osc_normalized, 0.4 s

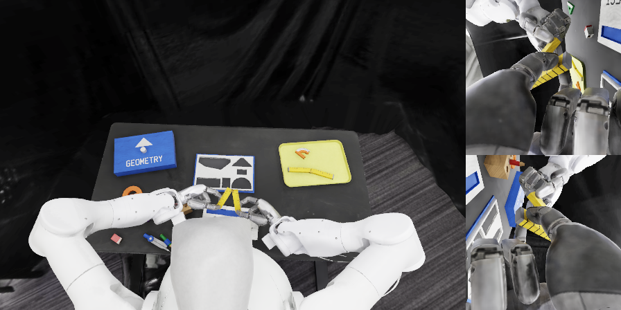R 338 -49 136, 6 98 -21, -80 18 58, 9, tips -40 -87 194, -39 -102 193, -22 -77 99, -3 -78 93, 16 -85 82. L 355 17 141, -39 -87 -29, 81 -17 -56, 9, tips -43 83 193, -45 99 192, -28 75 100, -8 77 94, 9 86 86. Camera 78 -28 1154, 43 -1 -90, -1 -100 0

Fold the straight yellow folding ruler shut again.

[0.001, 0.053, -0.015, 0.134, -0.027, -0.102, 1.00, 0.000, 0.000, 0.000, 0.000, 0.000, 0.000, 0.000, 0.000, 0.000, 0.000, 0.000, 0.000, 0.000, 0.000, 0.000, -0.026, -0.047, -0.015, -0.144, 0.034, 0.099, 1.00, 0.000, 0.000, 0.000, 0.000, 0.000, 0.000, 0.000, 0.000, 0.000, 0.000, 0.000, 0.000, 0.000, 0.000, 0.000]
